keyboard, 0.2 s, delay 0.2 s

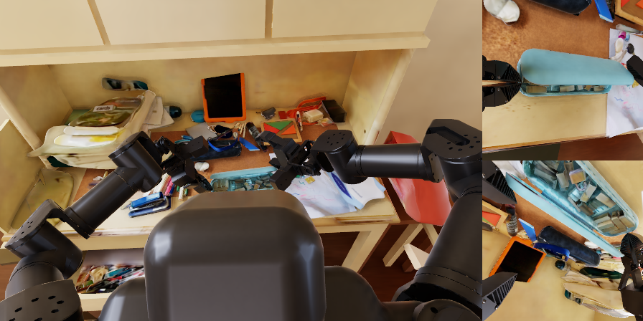R 50 695 691, -61 46 64, -46 -87 18, 94. L -132 773 587, 51 86 7, 14 0 -99, 0. Camera 803, -2 74 68, 100 3 0

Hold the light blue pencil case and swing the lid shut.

R> a2 f7 s6 x1 L> a20 r17 s4 k1 q4
